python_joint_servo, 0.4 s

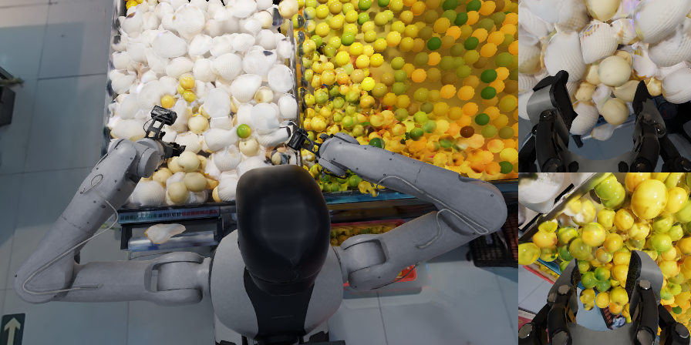R joints 78 -50 -57 -128 17 9 56, 385 -211 214, 43 -4 -90, 76 -53 39, 55. L joints 93 22 -115 -121 -21 13 -58, 421 290 270, 50 -14 -85, -40 -91 -8, 67. Camera 22 31 1172, 29 -2 -96, -9 -100 -1
right.servo_j([1.353, -0.866, -0.987, -2.242, 0.295, 0.162, 0.970])
right.gripper.move(0.055)
left.servo_j([1.616, 0.377, -2.005, -2.103, -0.362, 0.221, -1.011])
left.gripper.move(0.067)

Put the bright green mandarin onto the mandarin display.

right.servo_j([1.167, -1.257, -0.665, -2.056, 0.392, 0.201, 1.034])
right.gripper.move(0.056)
left.gripper.move(0.068)
